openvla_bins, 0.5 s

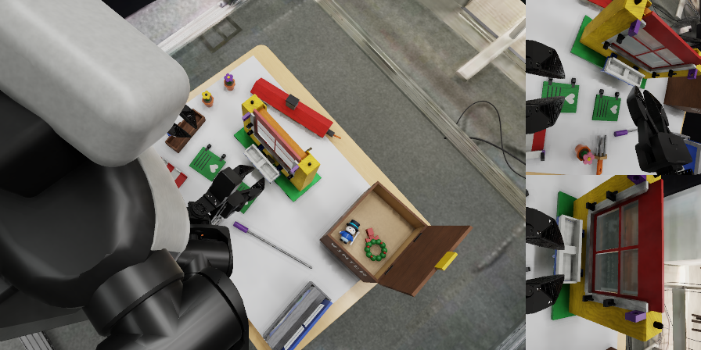R -17 1 1058, 55 -39 74, 70 70 -15, 32. L -187 -116 1030, 55 50 67, -49 84 -22, 22. Camera 1142, 0 -25 -97

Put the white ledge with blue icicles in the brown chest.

117 121 134 131 140 133 88 128 128 128 128 128 128 59
